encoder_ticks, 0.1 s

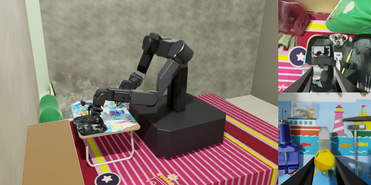R joints -9 26 52 -112 -13 -59 75, 441 -155 39, 45 -4 -89, -7 -100 1, 37. L joints 39 0 -22 61 11 21 -72, 716 112 89, 44 0 -90, 2 -100 1, 38. Torso joints 300. Base. Camera 1064 1550 796, -40 -85 -34, -90 43 0
1950,2342,2635,777,1904,1382,2898,37,2497,2052,1793,2743,2178,2289,1225,38,300,0,0,2048

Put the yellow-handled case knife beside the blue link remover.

1966,2340,2628,803,1875,1395,2849,0,2536,2080,1770,2660,2195,2290,1275,39,300,0,0,2048
